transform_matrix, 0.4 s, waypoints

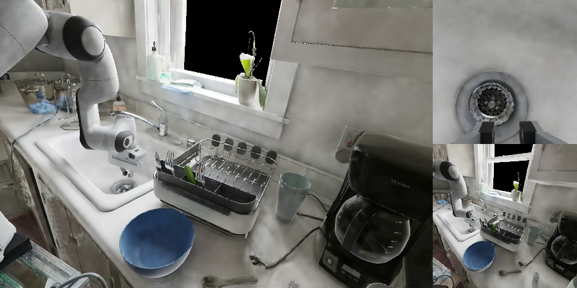R 522 63 -118, -4 -2 -100, 3 -100 2, 21. Camera -109 -601 483, 85 32 -42, 40 -91 11
matrix: 0.999 0.025 -0.040 0.522 0.025 -1.000 -0.019 0.063 -0.040 0.018 -0.999 -0.118; gripper: 0.021

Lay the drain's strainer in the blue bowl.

matrix: 1.000 0.000 -0.009 0.515 0.000 -1.000 -0.004 0.082 -0.009 0.004 -1.000 -0.135; gripper: 0.024
